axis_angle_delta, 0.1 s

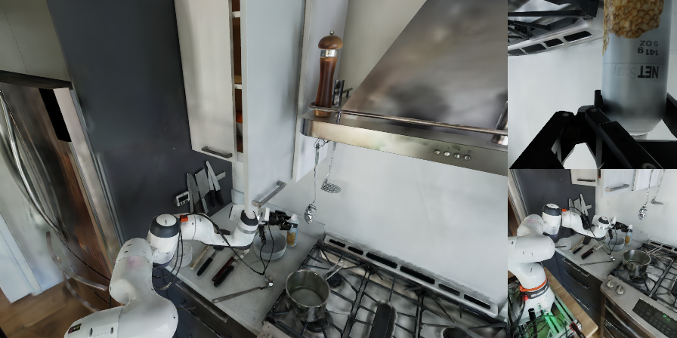R 857 47 163, 73 -62 -30, 65 76 -1, 57. Camera -64 -490 988, 67 60 -44, 66 -75 0

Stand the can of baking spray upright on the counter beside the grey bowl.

position: 0.8 -0.5 -0.8; rotation: -0.52 -0.39 -0.76 1.3; gripper: 1.7
